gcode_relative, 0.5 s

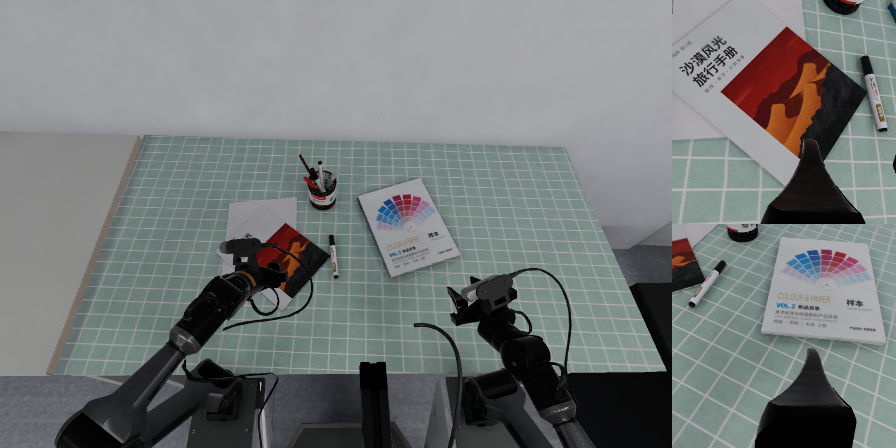R 195 -241 196, 77 30 -57, 41 -91 6, 50. L 239 204 178, 60 -17 -78, -2 -98 19, 50. Camera -101 33 949, 52 1 -86, 2 -100 0

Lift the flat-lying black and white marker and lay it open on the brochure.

T1 G91 G1 X23.1 Y40.6 Z10.8 A-4.8 B5.1 C14.1 S49.6
T2 G91 G1 X40.4 Y-54.1 Z-25.9 A4.4 B6.8 C3.4 S49.5
